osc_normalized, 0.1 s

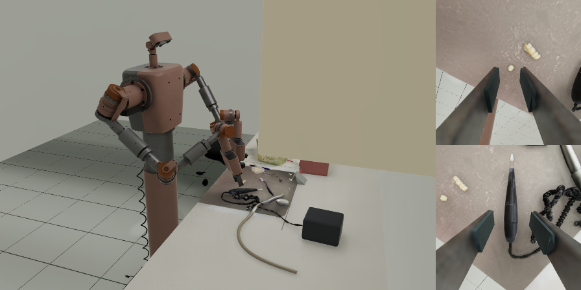R 469 -84 69, 27 20 -94, 60 -80 0, 48. L 414 64 63, 0 1 -100, 56 -83 -1, 26. Camera 941 -1680 859, -32 88 -34, 94 34 0

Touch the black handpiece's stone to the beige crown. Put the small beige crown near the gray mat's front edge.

done
